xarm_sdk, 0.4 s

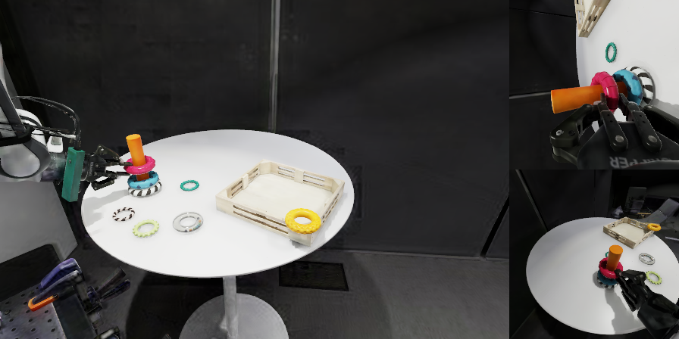R 440 352 94, 93 -5 -37, -37 2 -93, 28. Camera 189 -478 520, 61 63 -48, 72 -69 0
arm.set_servo_cartesian([439.7, 352.0, 94.3, -112.0, 0.2, -93.4])
arm.set_gripper_position(272)

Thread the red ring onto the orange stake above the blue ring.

arm.set_servo_cartesian([441.0, 351.4, 83.0, -112.0, 0.0, -93.5])
arm.set_gripper_position(5)
